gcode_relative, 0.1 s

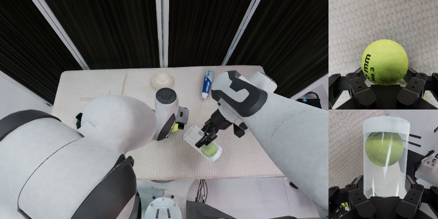R 363 -122 148, -45 48 -75, -77 22 60, 72. L 447 13 11, 0 -4 -100, -99 10 0, 58. Camera 181 11 858, 38 3 -92, 10 -100 1

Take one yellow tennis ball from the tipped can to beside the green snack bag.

T1 G91 G1 X0.0 Y0.0 Z0.0 A0.0 B0.0 C0.0 S31.9
T2 G91 G1 X0.0 Y0.0 Z0.0 A0.0 B0.0 C0.0 S79.8
